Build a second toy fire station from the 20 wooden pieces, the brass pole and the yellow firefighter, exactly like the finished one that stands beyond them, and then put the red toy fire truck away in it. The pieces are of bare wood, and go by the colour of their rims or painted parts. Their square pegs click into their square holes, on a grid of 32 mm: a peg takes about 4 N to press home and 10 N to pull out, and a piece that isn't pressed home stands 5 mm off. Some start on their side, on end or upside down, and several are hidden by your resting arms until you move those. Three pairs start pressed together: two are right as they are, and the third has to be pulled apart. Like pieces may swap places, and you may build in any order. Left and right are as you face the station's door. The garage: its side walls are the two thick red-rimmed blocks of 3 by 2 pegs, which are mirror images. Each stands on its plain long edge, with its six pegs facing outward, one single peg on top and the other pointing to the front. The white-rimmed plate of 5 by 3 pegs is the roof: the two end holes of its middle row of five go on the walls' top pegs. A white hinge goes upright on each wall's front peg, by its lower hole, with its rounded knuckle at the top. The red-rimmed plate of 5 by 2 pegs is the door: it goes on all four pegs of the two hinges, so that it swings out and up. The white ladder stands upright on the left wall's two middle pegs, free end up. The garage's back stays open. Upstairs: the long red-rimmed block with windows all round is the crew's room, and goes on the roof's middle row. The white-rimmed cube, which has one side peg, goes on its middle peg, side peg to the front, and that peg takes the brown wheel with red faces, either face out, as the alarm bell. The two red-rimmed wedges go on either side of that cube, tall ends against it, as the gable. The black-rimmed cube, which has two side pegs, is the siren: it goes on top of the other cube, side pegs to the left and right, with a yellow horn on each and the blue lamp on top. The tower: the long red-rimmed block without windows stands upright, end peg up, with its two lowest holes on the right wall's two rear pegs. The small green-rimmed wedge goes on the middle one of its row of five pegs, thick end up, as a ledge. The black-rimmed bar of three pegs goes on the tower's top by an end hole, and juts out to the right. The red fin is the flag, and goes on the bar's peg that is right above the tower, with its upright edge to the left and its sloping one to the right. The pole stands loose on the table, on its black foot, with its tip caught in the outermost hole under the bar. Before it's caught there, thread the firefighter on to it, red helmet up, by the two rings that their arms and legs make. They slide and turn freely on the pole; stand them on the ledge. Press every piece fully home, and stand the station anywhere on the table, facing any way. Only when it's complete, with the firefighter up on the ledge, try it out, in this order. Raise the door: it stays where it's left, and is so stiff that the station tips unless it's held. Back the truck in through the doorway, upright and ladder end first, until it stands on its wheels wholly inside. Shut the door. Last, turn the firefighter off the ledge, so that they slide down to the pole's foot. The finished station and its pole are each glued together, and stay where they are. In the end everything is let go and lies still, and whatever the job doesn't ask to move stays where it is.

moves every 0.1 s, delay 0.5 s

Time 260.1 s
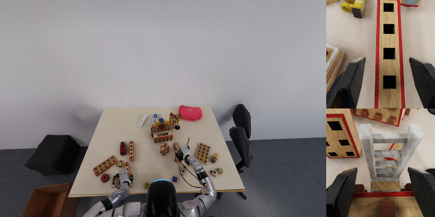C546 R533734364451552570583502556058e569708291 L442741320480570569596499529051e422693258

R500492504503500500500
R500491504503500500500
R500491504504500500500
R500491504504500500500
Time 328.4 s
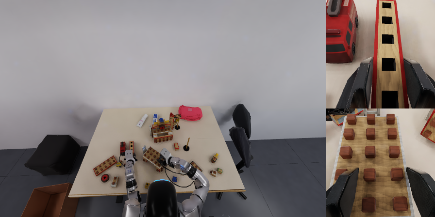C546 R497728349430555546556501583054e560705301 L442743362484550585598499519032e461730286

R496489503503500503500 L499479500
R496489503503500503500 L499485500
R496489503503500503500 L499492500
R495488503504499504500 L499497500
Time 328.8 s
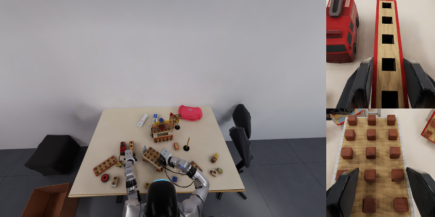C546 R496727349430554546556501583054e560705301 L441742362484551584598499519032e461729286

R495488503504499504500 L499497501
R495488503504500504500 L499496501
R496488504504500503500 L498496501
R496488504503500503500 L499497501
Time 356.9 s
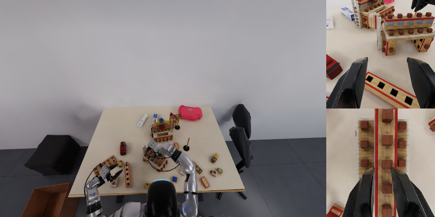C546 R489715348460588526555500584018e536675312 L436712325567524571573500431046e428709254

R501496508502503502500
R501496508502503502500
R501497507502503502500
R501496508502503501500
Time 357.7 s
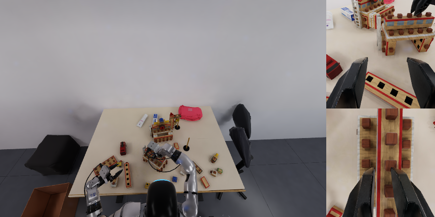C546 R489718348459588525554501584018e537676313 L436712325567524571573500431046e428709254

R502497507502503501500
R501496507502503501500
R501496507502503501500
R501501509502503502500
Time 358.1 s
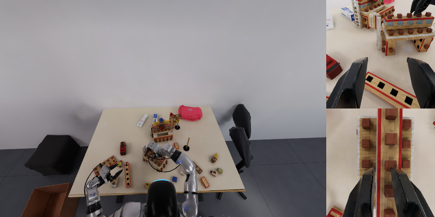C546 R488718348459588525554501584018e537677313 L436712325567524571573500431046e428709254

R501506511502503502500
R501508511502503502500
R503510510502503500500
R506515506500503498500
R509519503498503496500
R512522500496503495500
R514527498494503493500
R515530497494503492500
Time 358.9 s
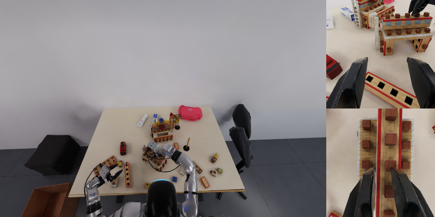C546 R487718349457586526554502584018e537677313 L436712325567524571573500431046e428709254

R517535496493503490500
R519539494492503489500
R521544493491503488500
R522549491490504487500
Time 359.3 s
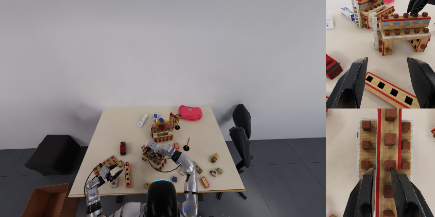C546 R487718350455585527554501584017e537678313 L436712325567524571573500431046e428709254

R524553490488504486500
R516535497493504492500
R508517504499504498500
R506503504500503499500
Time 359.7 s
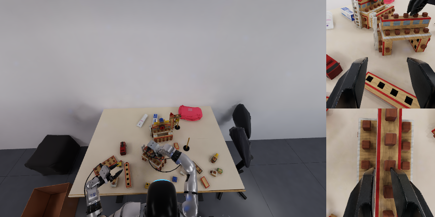C546 R487718350455585527553501585017e537677313 L436712325567524571573500431046e428709254

R506490505501504499500
R506492504499504499500
R506496504499503499500
R500492506501503502500
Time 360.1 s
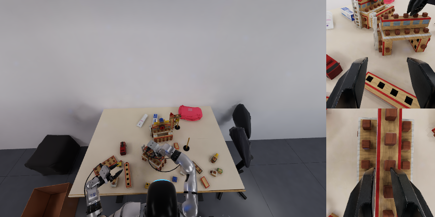C546 R487718350455585527553501585017e537677313 L436712325567524571573500431046e428709254

R500492507502502501500
R501492508503503501500
R502492508503503501500
R502493508503503501500
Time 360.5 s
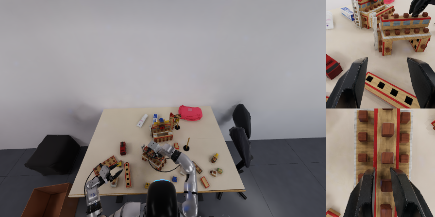C546 R489719349459588526554501584017e537677313 L436712325567524571573500432046e428709254

R502493508503503502500
R501493508503503502500
R501492507502503502500
R500492507502503502500
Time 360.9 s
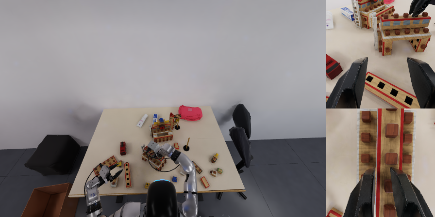C546 R488719349459588525554502584017e536677313 L436712325567524571573500432046e428709254

R501492507502502502500
R500492507502502502500
R501492507503502502500
R502492509503503501500
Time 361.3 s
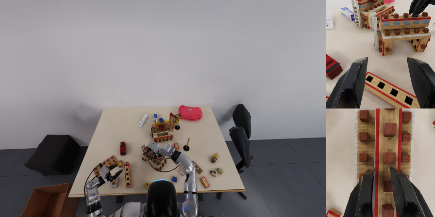C546 R489719349460588525554501584017e536677313 L436712325567524571573500432046e428709254

R501492508503503502500
R501492508503503502500
R501492508503503502500
R501492508503503502500
R501492508502503502500
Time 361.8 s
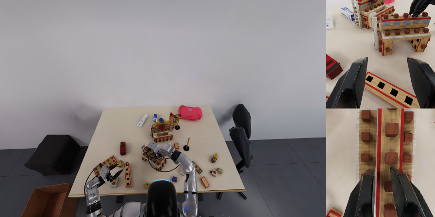C546 R488720348459588524554502584017e536677313 L436712325567524571573500432046e428709254

R501492508502503502500
R501492508502503502500
R501492508503503501500
R501492508503503501500
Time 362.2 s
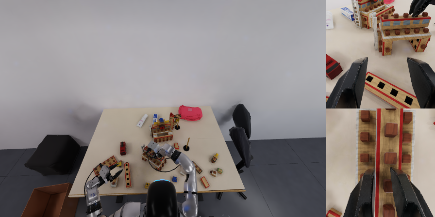C546 R488719349459588525554501584017e536677313 L436712325567524571573500432046e428709254

R497496511503503502500
R493500515502503502500
R495501515503503502500
R499500515504504501500
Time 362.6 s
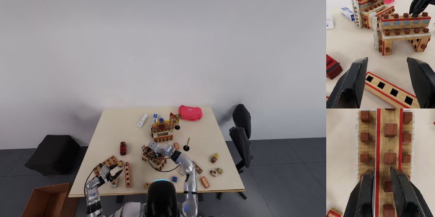C546 R488719349459588525554502584017e536677313 L436712325567524571573500432046e428709254

R503504508502503500500
R506509506500503498500
R509513503498503497500
R511518501497503495500
R511521500496503495500
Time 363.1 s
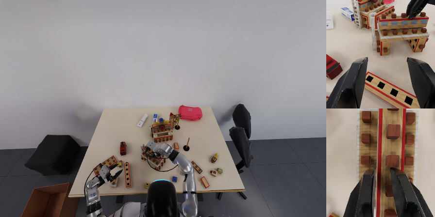C546 R486721350458587524554503584017e534677313 L436712325567524571573500432046e428709254

R514525499496504493500
R515529498495504492500
R517534496494504491500
R518538495492504490500
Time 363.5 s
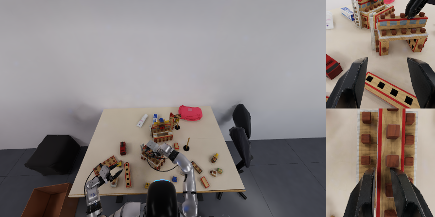C546 R486721350457587525554503584017e534678313 L436712325567524571573500432046e428709254

R520543493491504489500
R520542493491504489500
R519541493492503490500
R500500500500500500500
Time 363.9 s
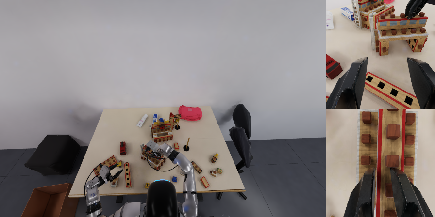C546 R486721350457587525554503584017e534678313 L436712325567524571573500432046e428709254

R500500500500500500500
R503509499
R500508499
R500501501498502501500e498501500
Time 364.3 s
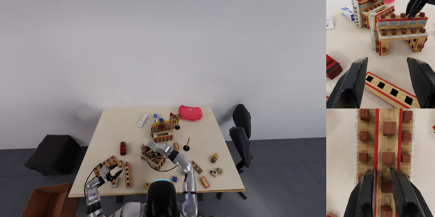C546 R486721351459588525554501584017e534677313 L436712325567524571573500432046e428709254

R499490506501504502500e497495499
R499484508502504503500e496493499
R498486507502504503500e497494499
R501488509502504502500
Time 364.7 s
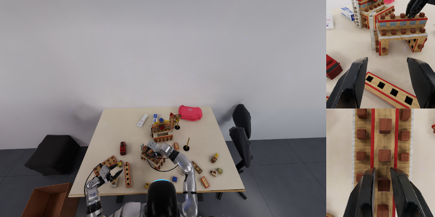C546 R487721351460588526554500584017e534677313 L436712325567524571573500432046e428709254

R500491508502503502500
R501492507502502502500
R501492507503502501500
R501492508503503501500
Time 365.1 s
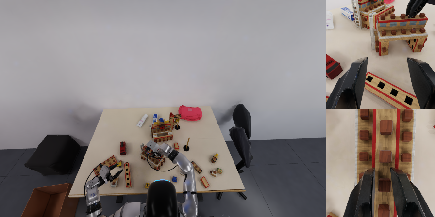C546 R487720350459588525554501584017e533676313 L436712325567524571573500432046e428709254

R502493508503503501500
R502492508503503501500
R502492508503503502500
R502492508503503502500
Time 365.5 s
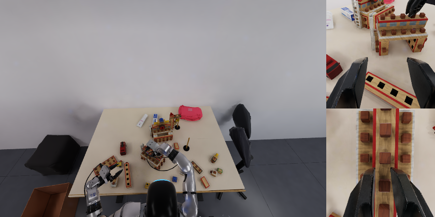C546 R486719350459588525554502584017e533675313 L436712325567524571573500432046e428709254

R502492507502503502500
R501492507502503502500
R501492507502503502500
R501492507502503502500
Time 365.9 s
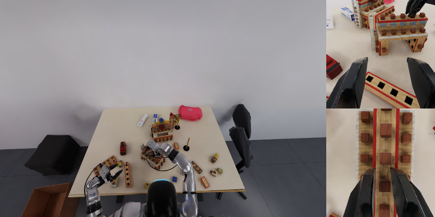C546 R486719351459588525555502584017e533675313 L436712325567524571573500432046e428709254

R497497511502503502500
R493501515502503502500
R494502516503503501500
R500500516505504501500
R504505509502503499500
R505509504500502498500
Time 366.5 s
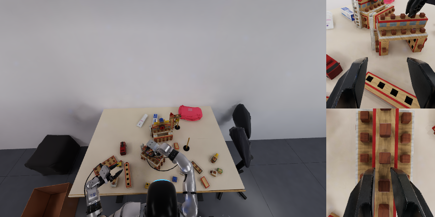C546 R486719350459588525554502584017e533676313 L436712325567524571573500432046e428709254

R508514503499503497500
R510518501498503496500
R511521500497503495500
R513525498495503493500
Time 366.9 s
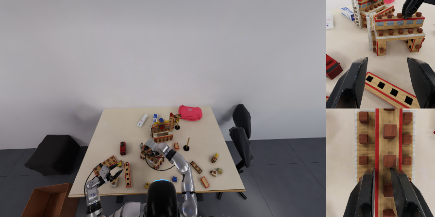C546 R484721353458587525555502583017e530676312 L436712325567524571573500432046e428709254

R514529497494503492500
R515533495493503491500
R517538493493503490500
R519543492492504490500
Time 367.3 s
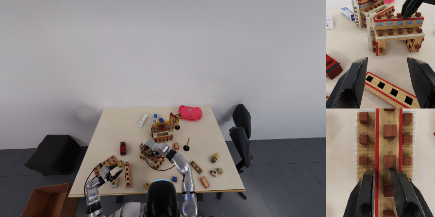C546 R484721353457587526555502584017e530676313 L436712325567524571573500432046e428709254

R518542492492504490500
R518541492491504491500
R511523500496504495500
R503505506502503500500
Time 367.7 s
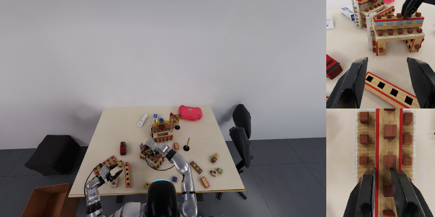C546 R484721353457587525554503584017e529676312 L436712325567524571573500432046e428709254

R502492507503503501500
R501479508503503502500
R503484507501503501500
R503486507502503501500
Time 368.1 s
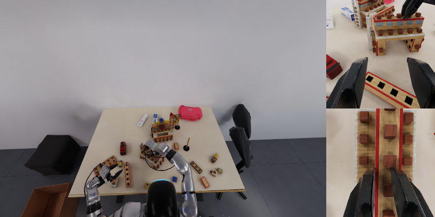C546 R483721353458587525554502584017e530676312 L436712325567524571573500432046e428709254

R503492508503503501500
R503493508503503500500
R503492508503503501500
R503493508503503501500
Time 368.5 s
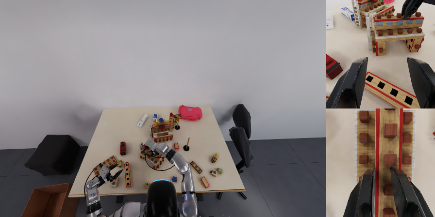C546 R484720352458587525554502584017e529676312 L436712325567524571573500432046e428709254

R503492508503503501500
R503492508503503501500
R503492508502503501500
R503492508502503501500
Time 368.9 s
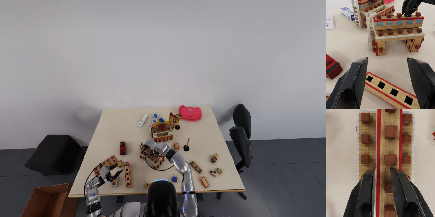C546 R484719352458587525554502584017e529675312 L436712325567524571573500432046e428709254

R503492509503504501500
R504493509503503501500
R503493508503503501500
R502493507503503501500
R503493508503503501500
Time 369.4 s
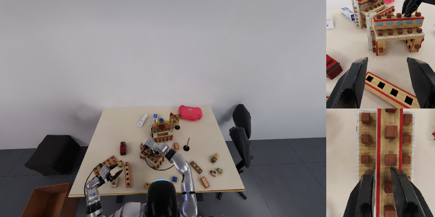C546 R484719352458587525554502584017e529675312 L436712325567524571573500432046e428709254

R503493508502503501500
R503493507502503501500
R504493508503503501500
R503493508503503501500
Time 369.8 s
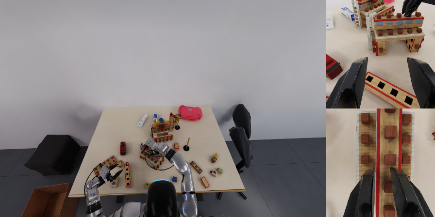C546 R484719352459587525555502584017e529675312 L436712325567524571573500432046e428709254

R503493508502503501500
R503493508502503501500
R502493507502503501500
R503493508503503501500
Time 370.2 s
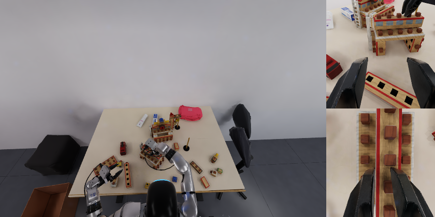C546 R484719352459587525555502584017e529675312 L436712325567524571573500432046e428709254

R503493508503503501500
R498497511503502501500
R495502515503502501500
R498503516504503500500
